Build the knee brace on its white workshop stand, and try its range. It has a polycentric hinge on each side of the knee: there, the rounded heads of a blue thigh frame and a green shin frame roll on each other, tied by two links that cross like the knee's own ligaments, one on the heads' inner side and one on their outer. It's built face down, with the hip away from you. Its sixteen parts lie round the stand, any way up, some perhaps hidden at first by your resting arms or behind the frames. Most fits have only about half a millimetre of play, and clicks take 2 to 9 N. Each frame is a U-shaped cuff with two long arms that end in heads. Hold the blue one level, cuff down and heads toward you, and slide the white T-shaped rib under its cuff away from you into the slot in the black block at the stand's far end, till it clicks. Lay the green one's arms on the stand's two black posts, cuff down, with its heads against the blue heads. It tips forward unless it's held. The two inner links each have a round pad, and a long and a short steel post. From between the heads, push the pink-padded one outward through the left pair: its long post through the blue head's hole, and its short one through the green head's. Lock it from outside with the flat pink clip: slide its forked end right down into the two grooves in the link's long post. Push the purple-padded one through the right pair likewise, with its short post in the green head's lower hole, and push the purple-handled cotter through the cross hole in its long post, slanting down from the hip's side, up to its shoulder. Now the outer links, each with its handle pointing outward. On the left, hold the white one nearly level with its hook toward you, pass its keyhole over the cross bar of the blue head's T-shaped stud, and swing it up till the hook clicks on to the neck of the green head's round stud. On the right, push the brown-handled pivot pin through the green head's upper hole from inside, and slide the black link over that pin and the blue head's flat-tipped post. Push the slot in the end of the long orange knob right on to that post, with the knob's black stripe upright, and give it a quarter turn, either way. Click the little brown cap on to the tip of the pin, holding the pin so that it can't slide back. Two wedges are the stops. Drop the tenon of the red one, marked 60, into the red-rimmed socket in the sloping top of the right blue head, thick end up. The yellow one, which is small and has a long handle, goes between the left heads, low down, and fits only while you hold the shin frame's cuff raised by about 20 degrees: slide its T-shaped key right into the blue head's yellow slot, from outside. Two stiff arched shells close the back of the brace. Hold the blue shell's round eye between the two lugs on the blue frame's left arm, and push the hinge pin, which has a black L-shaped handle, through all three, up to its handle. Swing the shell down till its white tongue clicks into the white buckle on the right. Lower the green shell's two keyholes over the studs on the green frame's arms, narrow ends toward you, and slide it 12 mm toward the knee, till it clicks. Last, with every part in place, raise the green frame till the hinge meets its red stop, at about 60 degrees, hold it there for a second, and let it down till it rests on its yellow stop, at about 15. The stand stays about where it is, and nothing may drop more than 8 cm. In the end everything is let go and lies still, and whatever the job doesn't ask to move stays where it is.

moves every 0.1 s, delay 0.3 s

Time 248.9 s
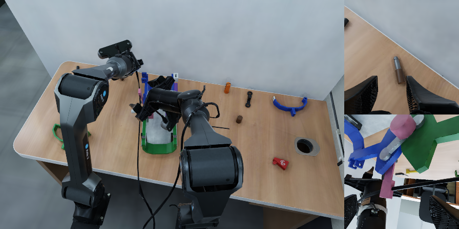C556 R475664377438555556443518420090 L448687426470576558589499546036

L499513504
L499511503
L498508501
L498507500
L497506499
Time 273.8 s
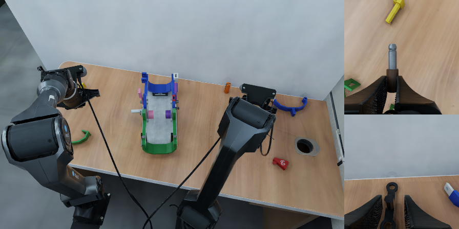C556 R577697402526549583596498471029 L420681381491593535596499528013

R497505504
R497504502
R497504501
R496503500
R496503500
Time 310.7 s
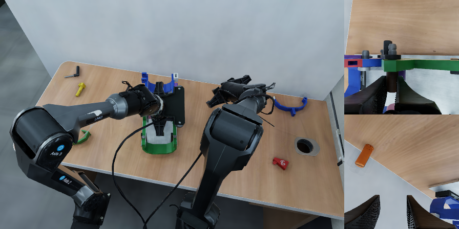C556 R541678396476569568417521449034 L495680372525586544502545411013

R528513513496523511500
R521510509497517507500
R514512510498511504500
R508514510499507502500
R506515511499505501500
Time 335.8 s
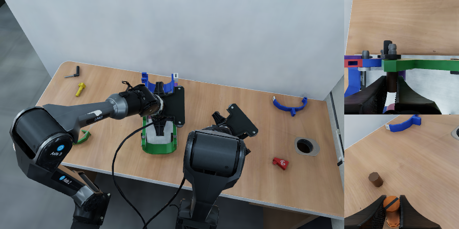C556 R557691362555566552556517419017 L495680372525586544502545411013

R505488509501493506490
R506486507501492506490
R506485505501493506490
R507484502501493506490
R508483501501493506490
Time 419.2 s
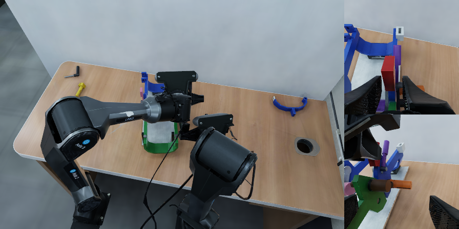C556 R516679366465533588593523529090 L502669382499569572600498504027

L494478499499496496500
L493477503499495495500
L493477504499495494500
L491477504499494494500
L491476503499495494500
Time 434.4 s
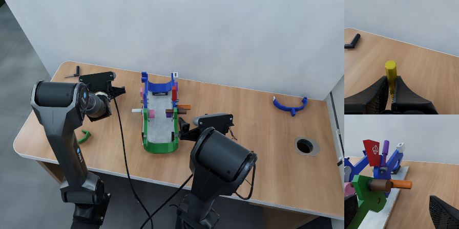C556 R517679366465533588593523529090 L434692412485550585598498519010

L500506498
L500506498
L500506498
L500505498
L500505498
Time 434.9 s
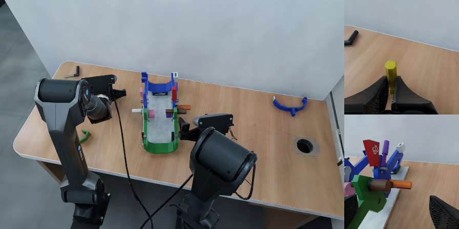C556 R517679366465533588593523529090 L434694412485550585598499518010

L500504498
L500503498
L500501498
L500501498
L500501498
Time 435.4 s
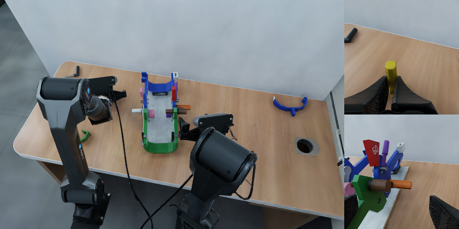C556 R517679366465533588593523529090 L434696412485550585598499518010

hold
hold
hold
hold
hold
L499500500500500500519
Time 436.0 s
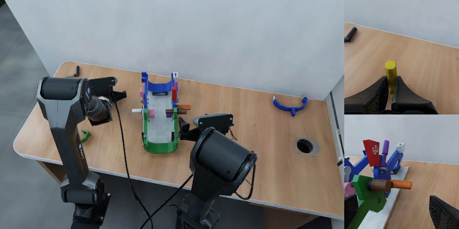C556 R517679366465533588593523529090 L435696411485550585598499518010

L499500500500500500519
L499500500500500500515
hold
hold
hold
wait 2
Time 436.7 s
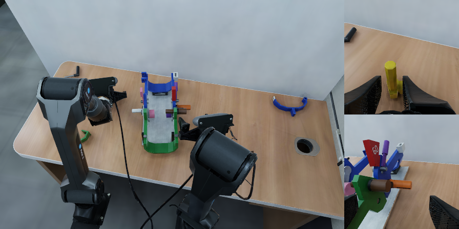C556 R517679366465533588593523529090 L435696411486550586598499517027

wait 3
L500487487499499501500
L500475475499498502500
L498459463499498502500
L499451459499498502500
L504455456499500498500
L508461454498501495500
L507481467497498488500
L504497481495494483500
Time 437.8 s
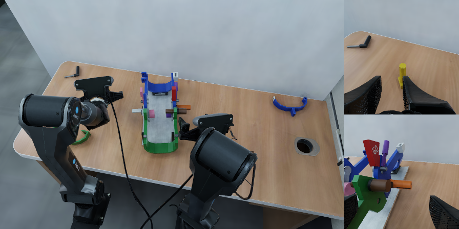C556 R517679366465533588593523529090 L433683400482549585598501520027

L501507492495491479500
L500508497495490478500
L499505500497488477500
L500504501497488477500
L500505501496488477500
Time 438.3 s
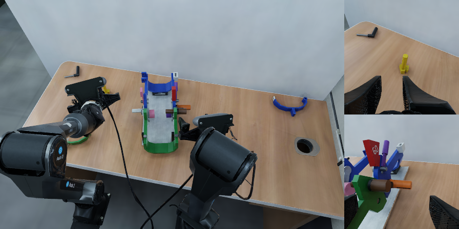C556 R517679366465533588593523529090 L434678389485556582595486527027

L501506501496488477500
L501507501496488477500
L502507500496487478500
L502507500496487478500
L503506501496487478500
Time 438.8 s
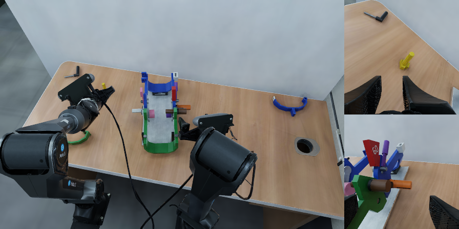C556 R517679366465533588593523529090 L432680389488563577581462544027

L503504501496488477500
L504503501496488477500
L505503501496488478500
L505502501495487478500
L505501501495487479500
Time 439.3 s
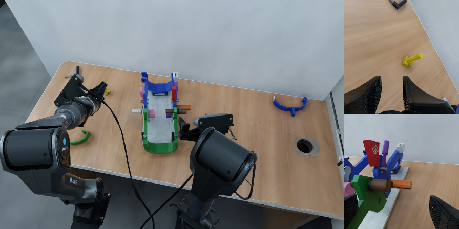C556 R517679366465533588593523529090 L431683389492570571558445560027

L504501501495487479500
L504501500495488480500
L504501500495488479500
L505500501495488478500
L505499501496487478500
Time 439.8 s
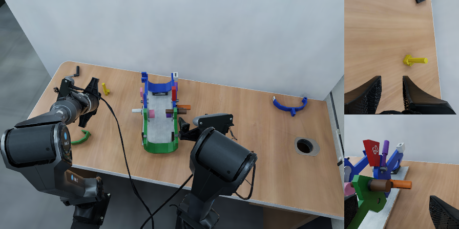C556 R517679366465533588593523529090 L431684388499575567527436572027

L506498501496487478500
L506497501496487478500
L506496502496487478500
L506495502496487478500
L506494502495487478500
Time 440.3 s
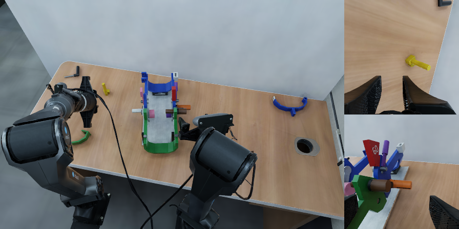C556 R517679366465533588593523529090 L431685388507578563495438578027

L506494502495488478500
L506493502495488478500
L506493501496488479500
L506491502496488478500
L506490502495488478500
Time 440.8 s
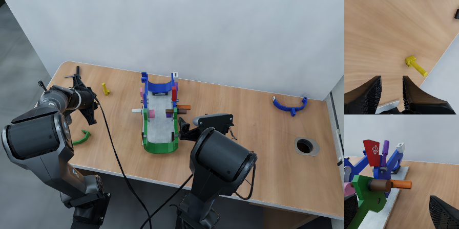C556 R517679366465533588593523529090 L431684388515579560463448577027

L506489503495488477500
L506489502495488477500
L506488502495488477500
L506487502495488478500
L506486503495488478500
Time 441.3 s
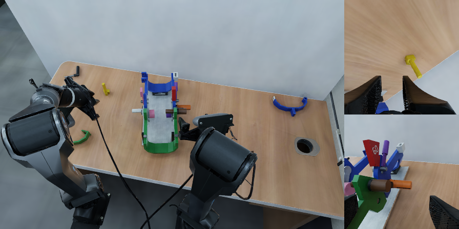C556 R517679366465533588593523529090 L431682388525577558437467570027

L505486503495488477500
L504494516497492481500
L503501528498496486500
L503503529500499491500
L504505527501500494500
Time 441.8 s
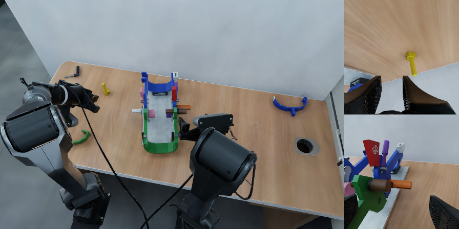C556 R517679366465533588593523529090 L431679389534574558419491558027

L505505523501501496500
L504506522
L504504519
L504503516
L504501514
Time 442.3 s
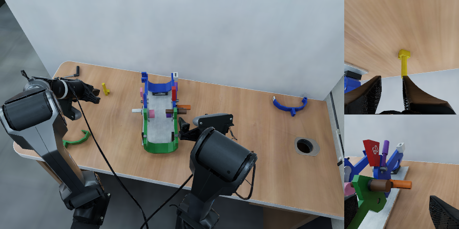C556 R517679366465533588593523529090 L430683398538572558416501554027

L504500513
L504500512
L504500512
L504500512
L504498510
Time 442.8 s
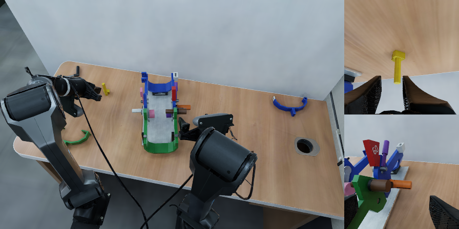C556 R517679366465533588593523529090 L430686403538572558416502554027

L504496507
L504495505
L505495504
L505495504
L505495504
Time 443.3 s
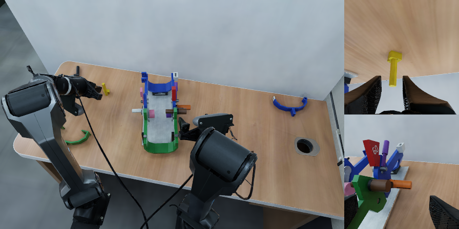C556 R517679366465533588593523529090 L430688405538572558416501554027

L504495503
L503497502
L503498501
L503499500
L502500499
hold
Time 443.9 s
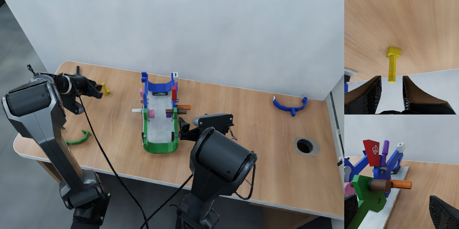C556 R517679366465533588593523529090 L430687406539571559416500555027

hold
hold
hold
hold
L503505504
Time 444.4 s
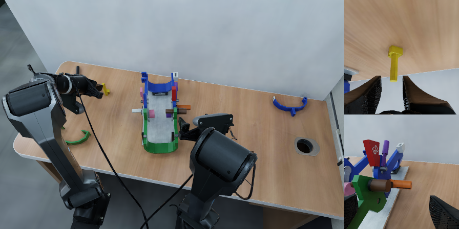C556 R517679366465533588593523529090 L431687406540571558417501556027

L506510508
L505509507
L504509509
L502508509
L502509510
L500506507
L499506507
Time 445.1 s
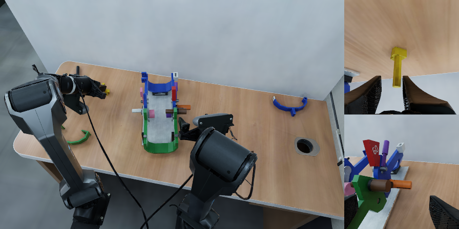C556 R517679366465533588593523529090 L434690408542570557418503556027

L499506507
L500507507
L501507507
L501506507
L499504506
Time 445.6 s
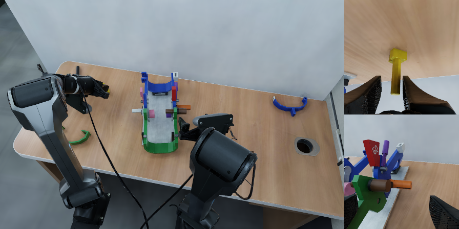C556 R517679366465533588593523529090 L435692410542570558417503556027

L498502504
L497501502
L497501502
L497501502
L497501502
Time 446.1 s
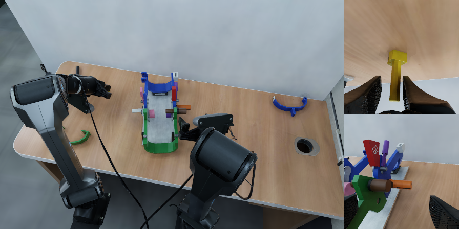C556 R517679366465533588593523529090 L436694412542570558417503556027

L498501501
L498500501
hold
hold
hold
L500500500500501501472
